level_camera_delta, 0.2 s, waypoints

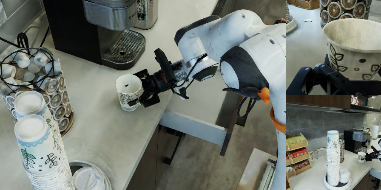R -56 940 784, -92 26 -27, -29 0 96, 74. Camera 996, 0 77 64, 100 0 0

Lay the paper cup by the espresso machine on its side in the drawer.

R523477502504497495460
